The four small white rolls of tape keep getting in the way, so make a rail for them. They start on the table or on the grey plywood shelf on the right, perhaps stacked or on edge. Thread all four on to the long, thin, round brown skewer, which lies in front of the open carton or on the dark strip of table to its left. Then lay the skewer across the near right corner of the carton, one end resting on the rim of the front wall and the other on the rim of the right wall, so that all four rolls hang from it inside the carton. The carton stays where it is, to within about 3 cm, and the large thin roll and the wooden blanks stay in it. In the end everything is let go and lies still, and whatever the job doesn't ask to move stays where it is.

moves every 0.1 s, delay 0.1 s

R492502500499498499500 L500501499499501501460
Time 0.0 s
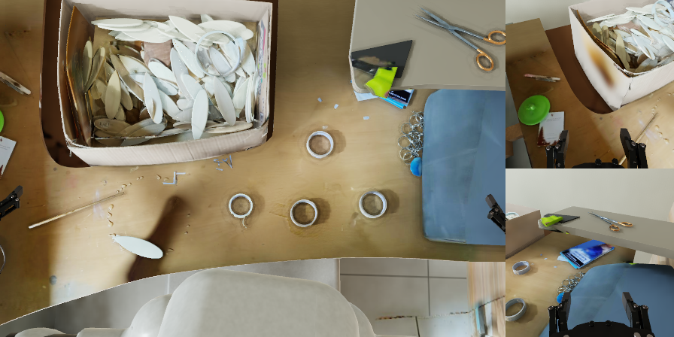C579 R607733290464527589592498538070e581700169 L390738294531559575592500462070e409695171

R484504499499497499500 L501502498498503502460
R463508498497493498500 L501506495496507504460
R448512497496490496500 L501509493495510506477
R437513496495487496500 L500512490493513507489
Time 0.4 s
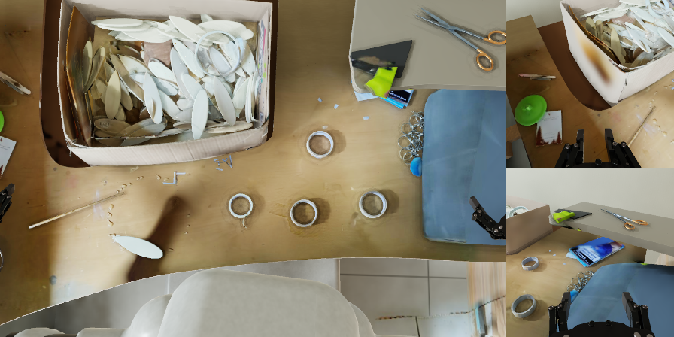C579 R597735290459531586590496544070e580699167 L391740293534563570589502455024e406693172

R435514495495487496500 L501514488491515508500
R434514496495487496500 L500514488490515510500
R434513496495487496500 L501514488491516510500e471472509
R433513496495487496500 L502514488491516509500e471470511
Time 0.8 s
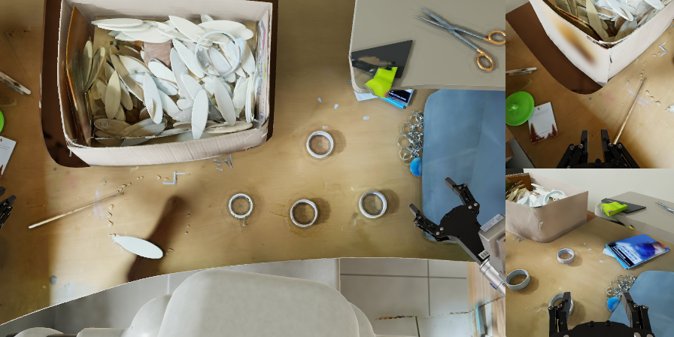C579 R569743288446542573578494562070e579697166 L392745288539576552575507435017e395685176

R433512496495486496500 L501515487490516509500
R433512496495486496500 L501514487490516509500
R433511497495486496500 L501514488491516509500
R432510497495487497500 L502514488491516509500
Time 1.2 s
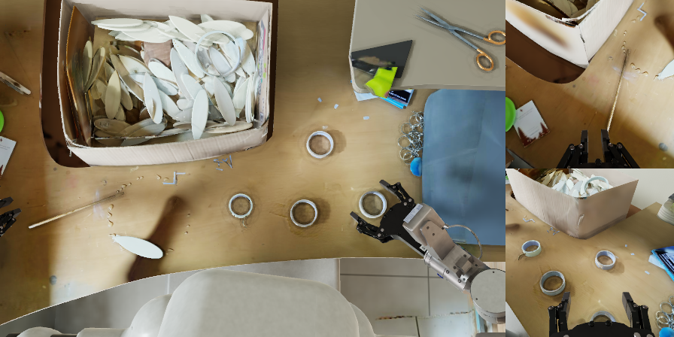C579 R543750286437552558565496576070e582700169 L392751283537587533558506419017e386677181

R433510497496487496500 L503515487490516509500
R433510497496486496500 L503513489491515508500
R433509498496486497500 L503511490493513507500
R435508499497486497500 L502508493495509504500
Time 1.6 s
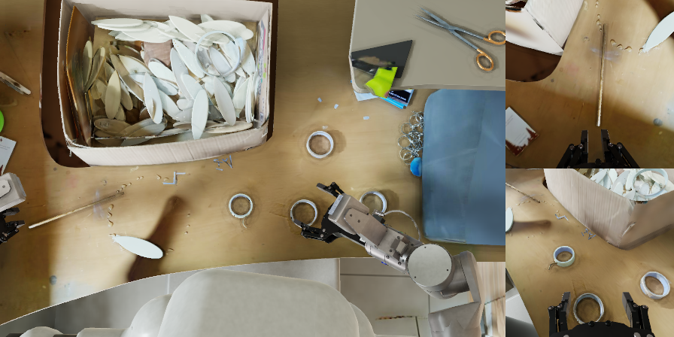C579 R517756285432560541551498586070e585708180 L392757278531594516540502408017e380672187

R438509498497487497500 L503505495496506502500
R454506499498490498500 L500503498498503502500
R469503501499494499500 L500501498
R486502502
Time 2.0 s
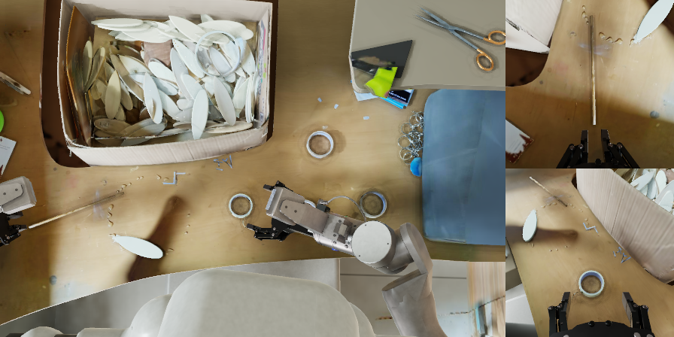C579 R498759284429564529538500592070e584717192 L393758277530595511535500406017e378670190

R494500501
hold
hold
hold
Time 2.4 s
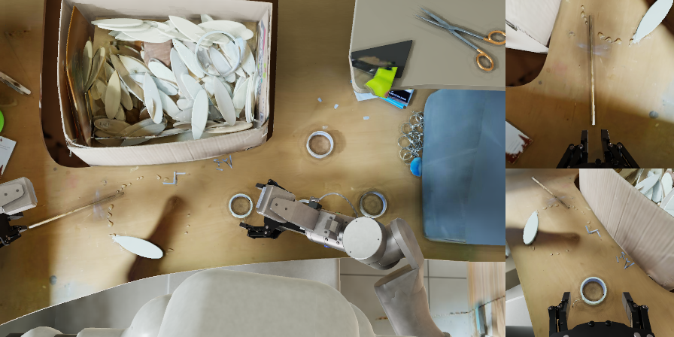C579 R497759284429564529538500593070e583719194 L393758277530595511535500406017e378670190

R496503501 L500505501
R493507502 L501510501499500502500
R487514504 L503522500498500505500
R482520506 L505530501497500507500
R485521504 L507529499497501505500
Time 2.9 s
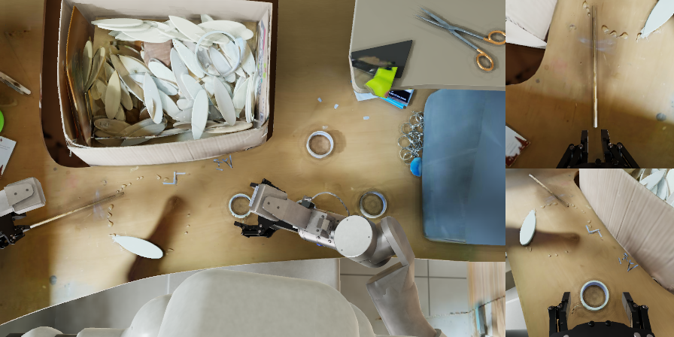C579 R492765286429565529538500593070e580721195 L393766277523597509536500407017e376670193

R491519503 L505524500498501503500
R497513501 L502517499e499508506
R499508501 L501511499e501509502
R500503501500500500460 L501506501
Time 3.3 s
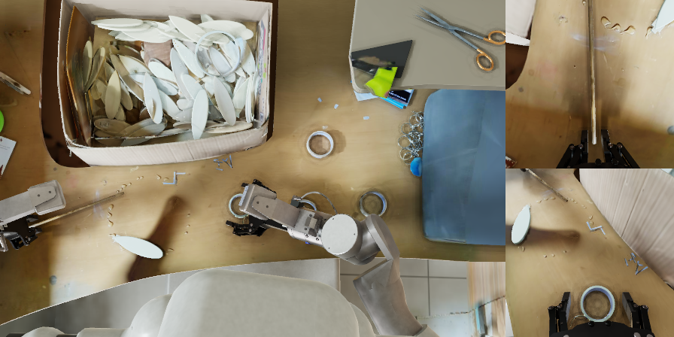C579 R490770286429565529538501593070e578722197 L395772277520598507535500406017e374671197

R500501500500500500460 L499504501
R500500500500500500470 L499502500
R500500500500500500485 L499502499
R500500500500500500485 L499502498
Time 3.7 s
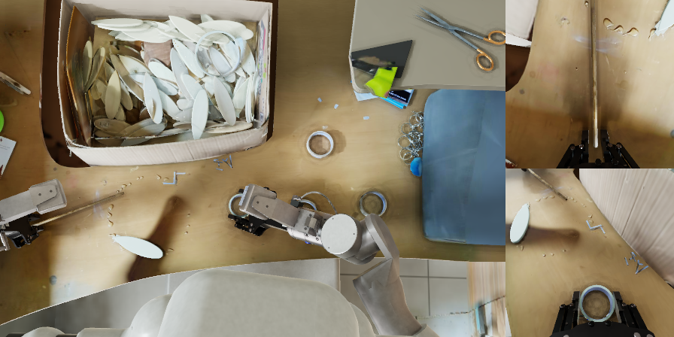C579 R490771286429565528538501593045e578722197 L395773278520598508535500406016e375672198

R500500500500500500485 L499502498
L499502498
L499502498
L499502498
L499502498
L499502498
L499502498
L499502498
L499502498
L499502498
R500495500 L499502498
R500489500 L499503498
R503479503497502504490 L499504498500500500484
R507473506495504507490 L499504498500500500484
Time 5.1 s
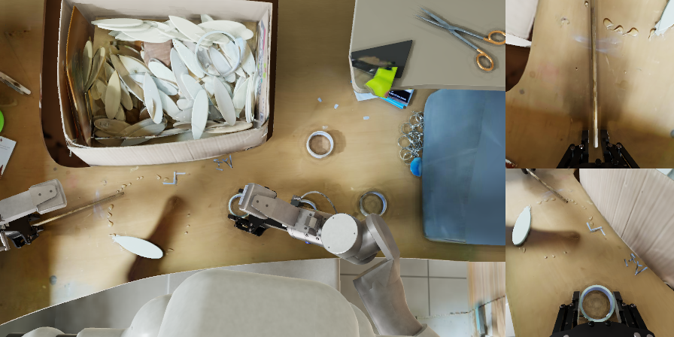C579 R490767286428564527538504592045e577722197 L395773278521598508535500406008e375672198

R516475513490508511490 L498503499499500500493
R520478515486511515490
R524482518485513517490 L499497499
R524484517484513518490 L499492499
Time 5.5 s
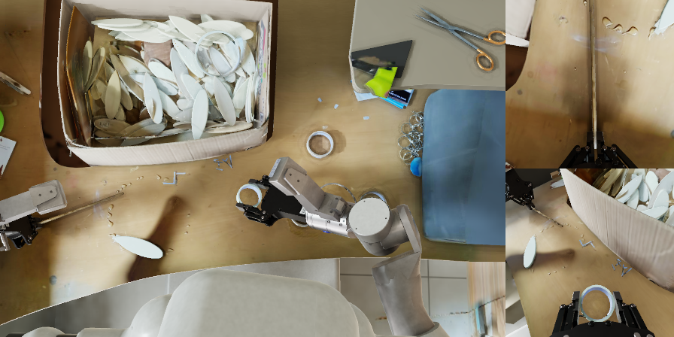C579 R496756291419552527546529584045e575723196 L395773277521598507535499406003e375672198

R525484517483513517490 L507480503
R525484517483513517490 L514470507
R525482518484513518490 L531466514502502499497
R525483518484513518490 L544466519502502499497
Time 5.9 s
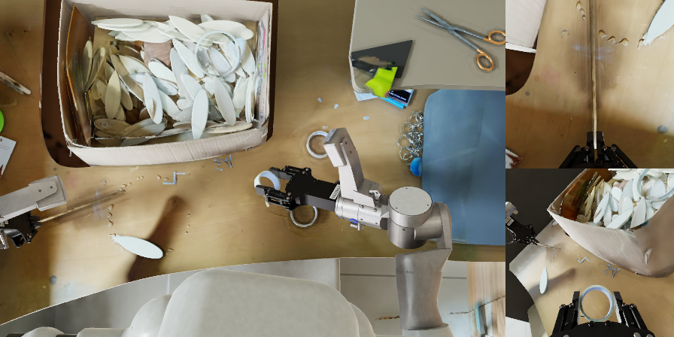C579 R505749297412537530547560564045e569724196 L400764279521598507535499406003e374671198

R525483518484513518490 L554465522502504498497
R524483518484513518490e494502504 L556464523502504498497
R524482518484513518490e494502504 L558467522501504499497
R525485516483512516490 L558469521501504499497e485478558
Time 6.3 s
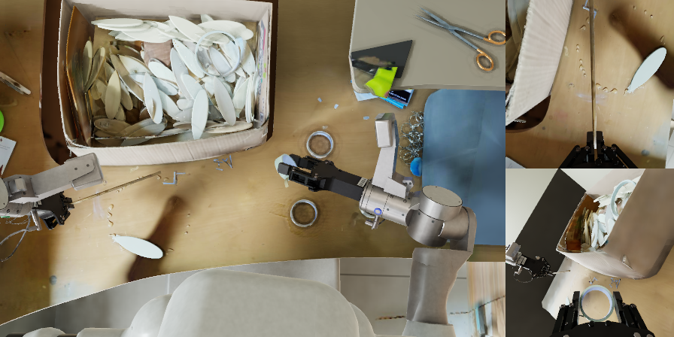C579 R514741303410521539537584539045e563726198 L422751286523597507533498406003e371668211

R522482518484513517490 L559473518502505499497
R518480519485513518490 L559478516502505500497
R508478518485513518490e511497493 L560480514501505501497
R501481514482511517490e511496490 L560481515501505502497e521451583
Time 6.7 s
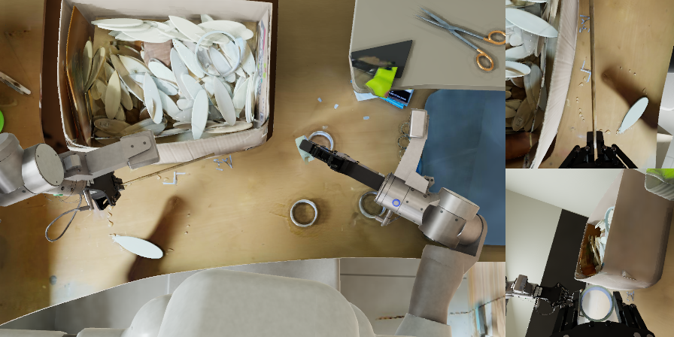C579 R521734311414509551520596517045e559726199 L447741293527596507530498405003e371655238

R495484509484509515490e500497492 L562482514501505501497e529465577
R494486506488507512490 L559483514502505500497
R495492501494503506490 L542488511501503500497
R499496501e516497495 L528491508
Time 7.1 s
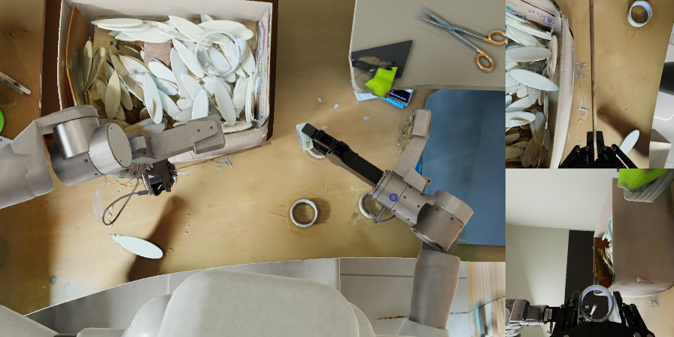C579 R520729313418505557506600501045e559726197 L467735297527596507526499404004e379643261

R502499500e523497495 L513496504
R500504497 L505498502
hold
hold
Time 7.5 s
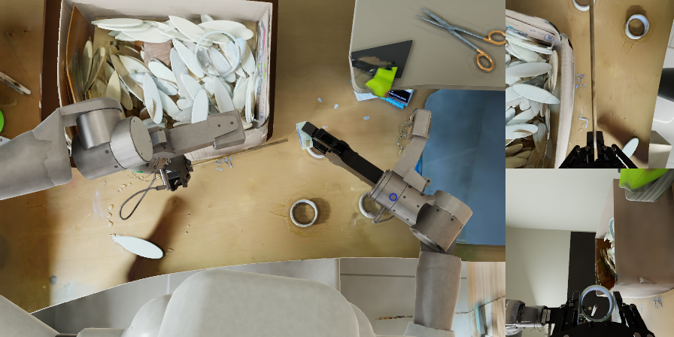C579 R520729313418504557506600500045e562725196 L472734298527596507526500403004e383642267

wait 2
R495500498
R490501497
R477502494e511495492
R467503491500499501490e514494490
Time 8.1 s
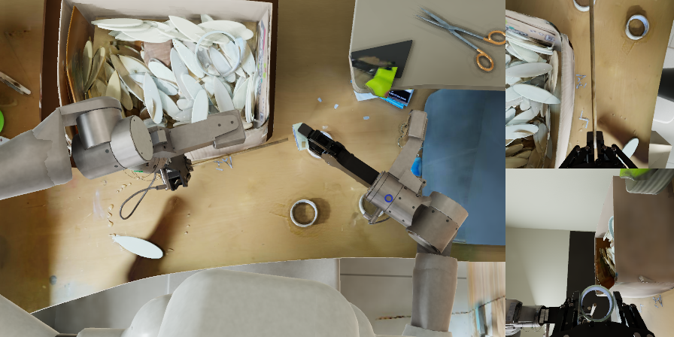C579 R516729314419504559506600501045e562724194 L472733298527596507526500403004e383642267

R457506484499497501490
R454506485
R454504486e499496491
R455503486e503496493
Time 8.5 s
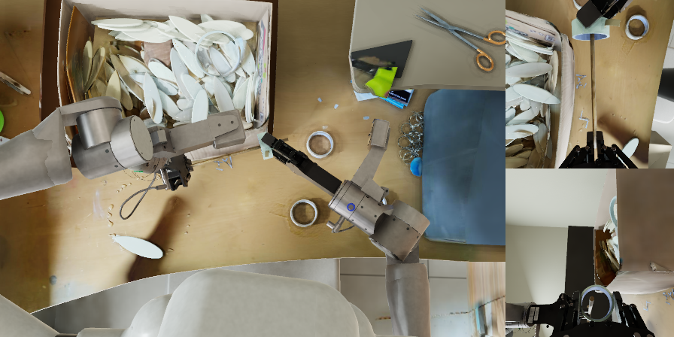C579 R501732309418504557505600500045e563723191 L472733298527596507526500403004e383642267

R463505486
R471503489
R483502494
R490502496e507500501
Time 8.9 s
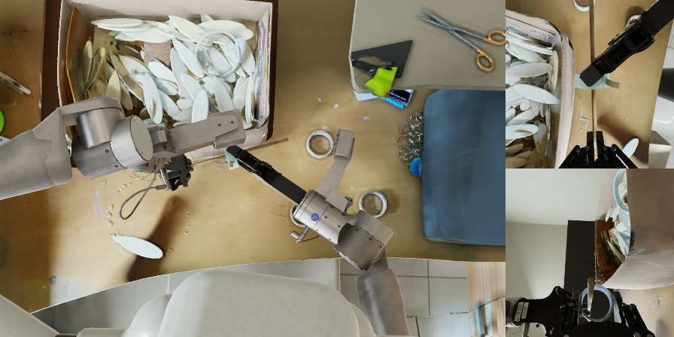C579 R487733305417504556505600500045e563722189 L472733298527596507526500403004e383642267

R496501499500500500527e510500502
R498502499500499499527
R500500501500500500521
R500500500500500500505
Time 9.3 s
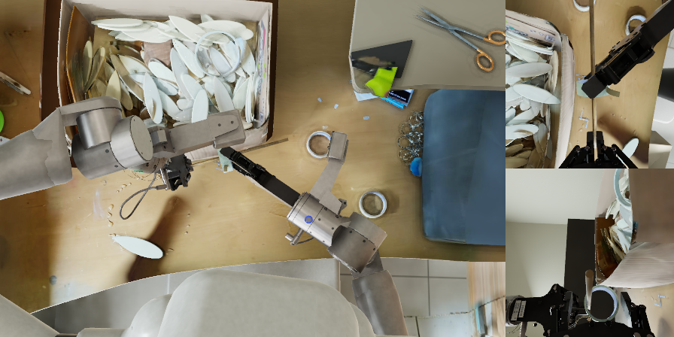C579 R486733304417504556505600500068e564722189 L472733298527596507526500403004e383642267

hold
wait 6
R507500496
R514500491
R525502484503498496500
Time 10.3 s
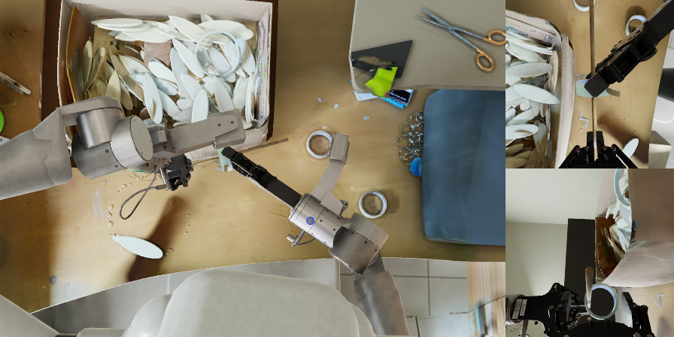C579 R488733303417504556505600500070e568720188 L472733298527596507526500403004e383642267

R532504480505495492500
R530511483510491486500
R524514487513489482500
R520515490515487480500
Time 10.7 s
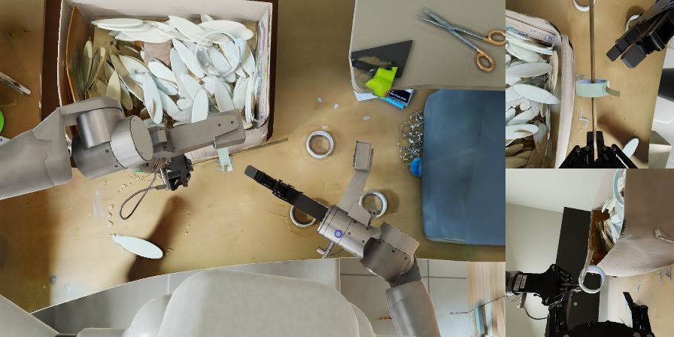C579 R498736296414510549518598512070e578717186 L472733298527596507526500403004e383642267

R519513492515486480500
R520513493516486480500
R519513493516486480500
R519514492516486479500
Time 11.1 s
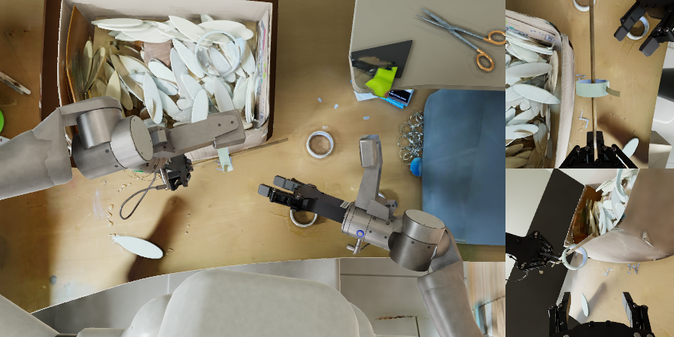C579 R506743291411529534542581540070e596711194 L472733298527596507526500403004e383642267

R518513491515486480500
R518513490515486480500
R518513491515486480500
R517513491515485480500
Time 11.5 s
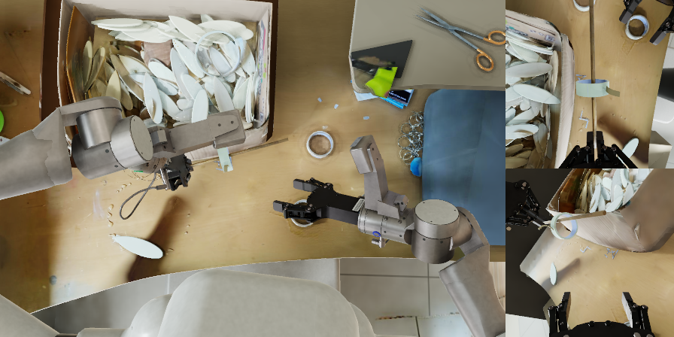C579 R514750287417549526552555565070e608703200 L472733298527596507526500403004e383642267

R517513491516485480500
R517512491516486481500
R518513490515486481500
R517514489514486481500
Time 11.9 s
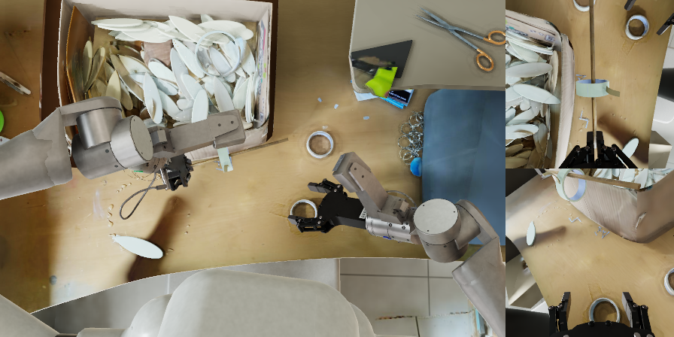C579 R522756284429566523549523584070e617694205 L472733298527596507526500403004e383642267

R516513489513487481500
R511509492509491487500
R507505494506494492500
R504503497503497496500
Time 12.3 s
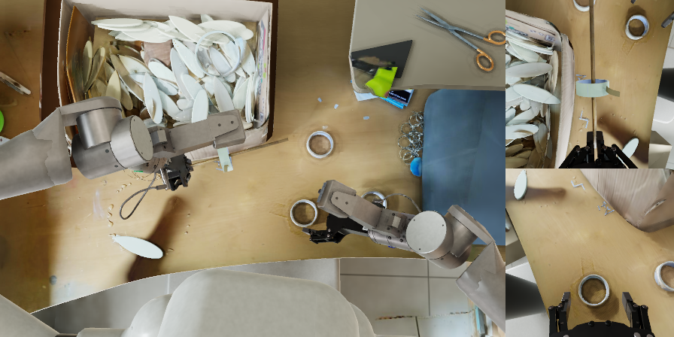C579 R527760281440576524539501592070e621688209 L472733298527596507526500403004e383642267

R500500498
hold
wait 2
R497503501
R494506502
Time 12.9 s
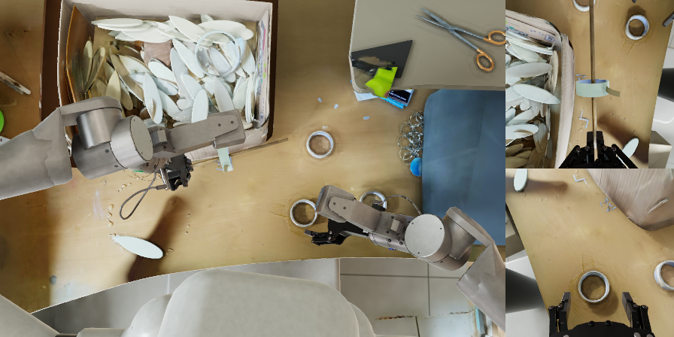C579 R527761281441577524538500593070e621688209 L472733298527596507526500403004e383642267

R488514504
R485519506
R487519504
R492517504
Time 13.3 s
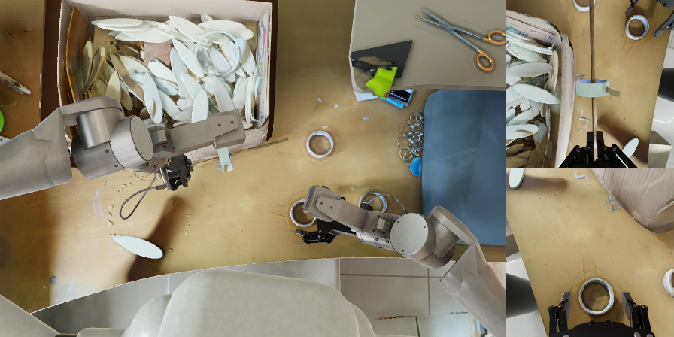C579 R522766282441577524538500593070e618694210 L472733298527596507526500403004e383642267

R497513502
R499508501
R500504501500500500460
R500502501500500500460
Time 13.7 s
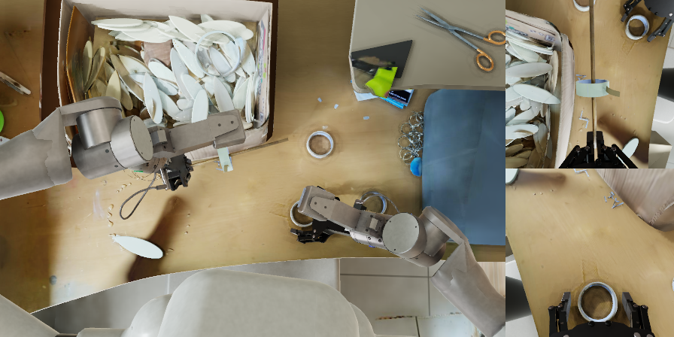C579 R521771282441577524538501593065e615698210 L472733298527596507526500403004e383642267

R500500501500500500470
R500500501500500500478
R500500501500500500478
R500501500500500500478
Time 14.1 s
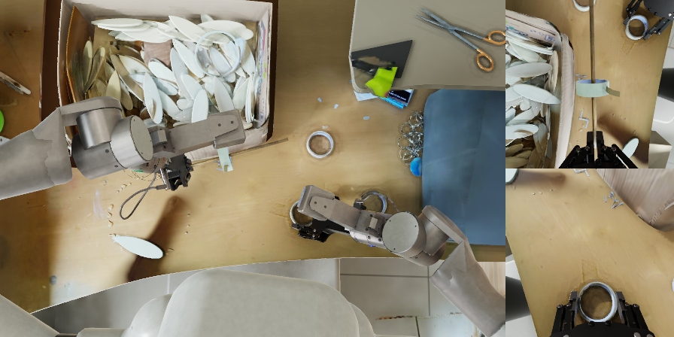C579 R521771283441577523537501593052e616698210 L472733298527596507526500403004e383642267

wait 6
R500495500
R500490500
R500479503497502503490
R500472506494505507490
R501471512491508511490
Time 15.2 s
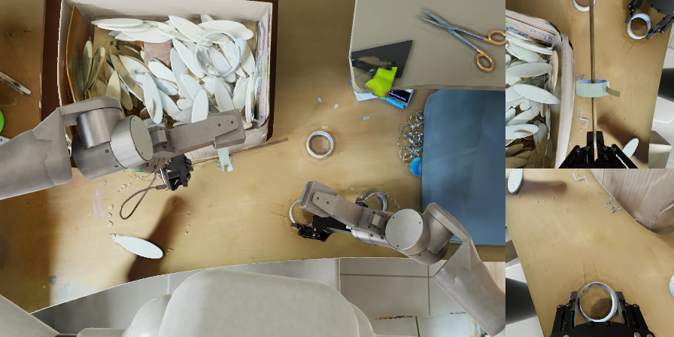C579 R521764283437575522540507591052e616697210 L472733298527596507526500403004e383642267

R502474514487510515490
R503476517485512517490
R504477518484513517490
R503477518484512517490
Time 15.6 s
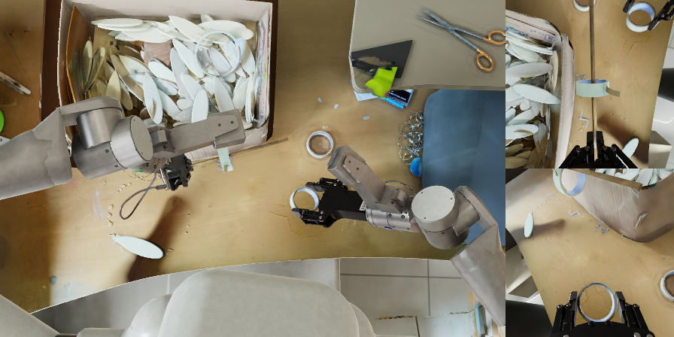C579 R520753288424562518548537579052e614699209 L472733298527596507526500403004e383642267

R503477518484512518490
R502476519484513518490e483519494
R502477519484513518490e481521494
R502475519484513519490
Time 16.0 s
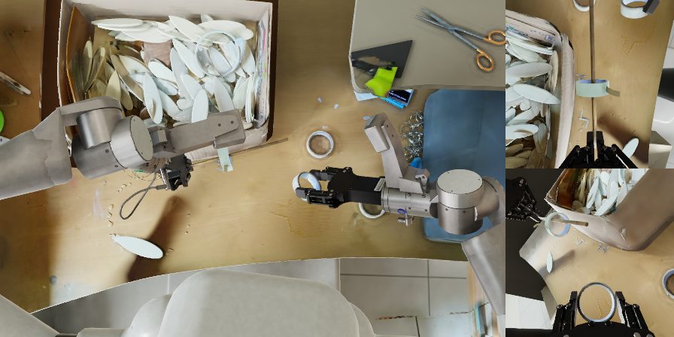C579 R521744294412544519546567558052e608706207 L472733298527596507526500403004e383642267

R503476519484512518490
R502476519485512518490
R502475518485513518490
R501478519484513518490e482513496
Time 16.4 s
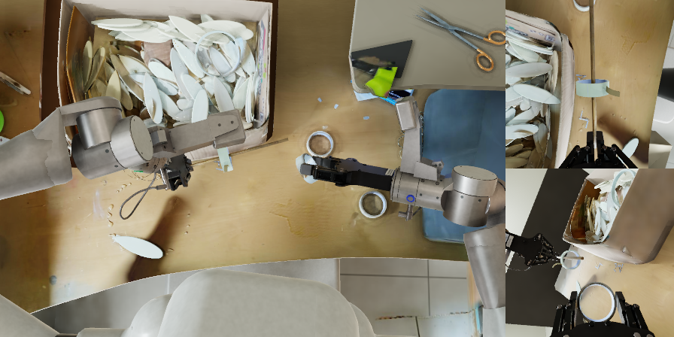C579 R521735300407528525536586536052e601712205 L472733298527596507526500403004e383642267

R500481520484513519490e486509498
R498492520484511517490
R495496521485510516490
R496498518490508512490e496503504
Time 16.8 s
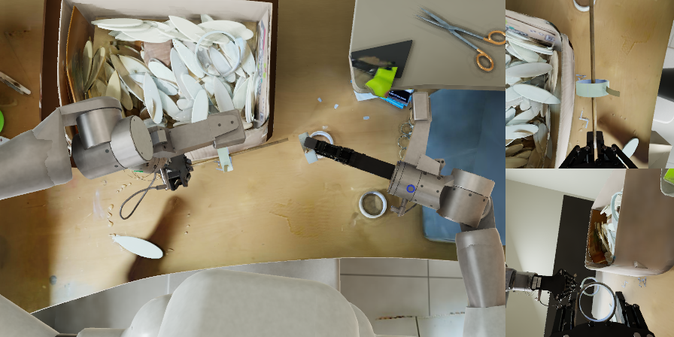C579 R520729310408509538513599506052e593718204 L472733298527596507526500403004e383642267

R496499512494505508490e510495504
R498502503496501503490
hold
hold
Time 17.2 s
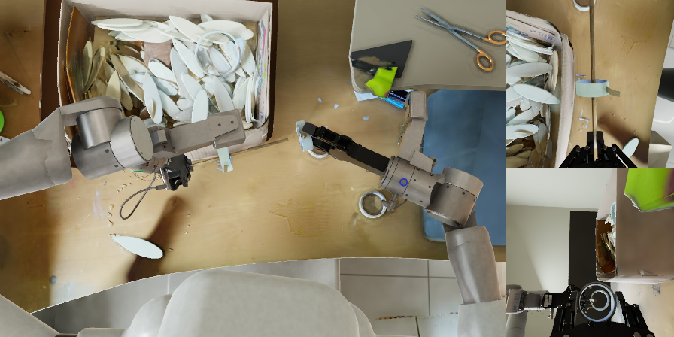C579 R520729313409505542505600500052e593718205 L472733298527596507526500403004e383642267

hold
hold
R496501499
R492502499
R481505496500499502490e503499504
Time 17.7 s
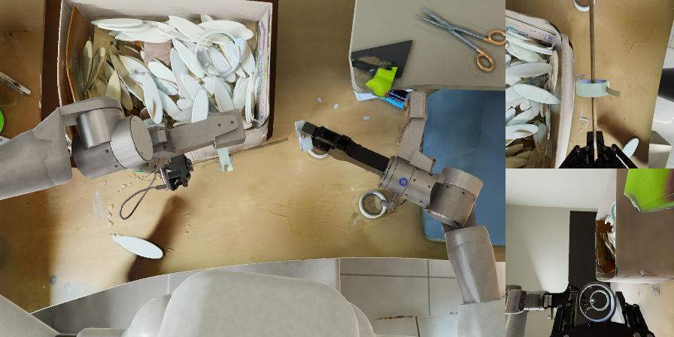C579 R519730313409505542505600500052e593718206 L472733298527596507526500403004e383642267

R471506494500498503490e501501506
R464509490499497502490
R460507490
R460506489
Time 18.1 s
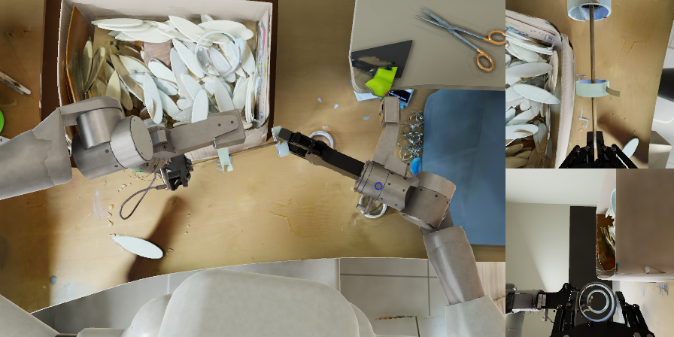C579 R506733310409503540503600499052e590720206 L472733298527596507526500403004e383642267

R461503487
R469502489
R476501491
R486501495
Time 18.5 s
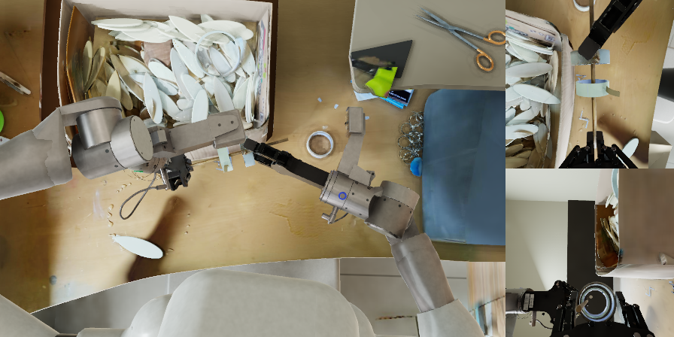C579 R493735307408503540503600499052e584722205 L472733298527596507526500403004e383642267

R491500497
R496499499500500501520
R498499499500500501520
R499499500500500500517
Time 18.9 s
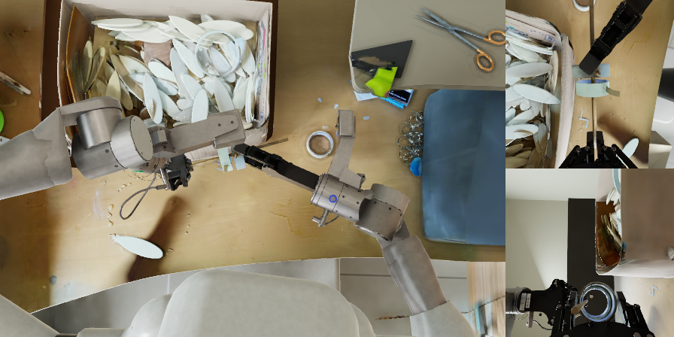C579 R491735306408502540502600499067e583723205 L472733298527596507526500403004e383642267

hold
hold
hold
hold
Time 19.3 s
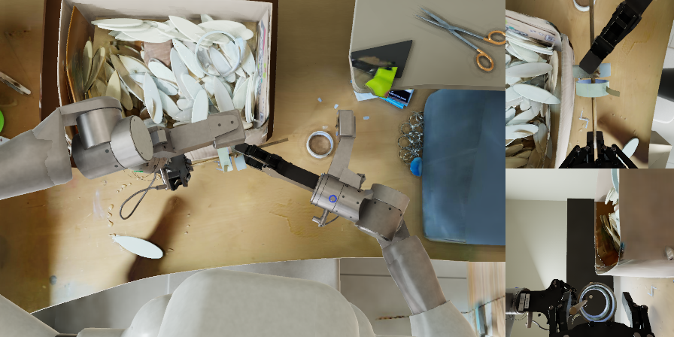C579 R491735306408503540502600499070e583723205 L472733298527596507526500403004e383642267

hold
hold
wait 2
R508500496
R516500493
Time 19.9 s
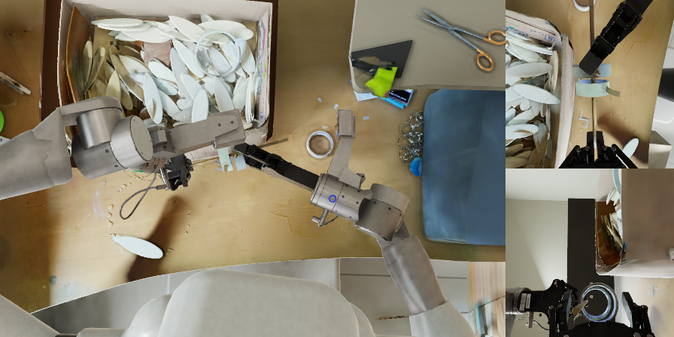C579 R491734305408502540501600500070e585722204 L472733298527596507526500403004e383642267

R531505488502499495500
R542508484504498491500
R545513485509497483500
R542517486512496477500
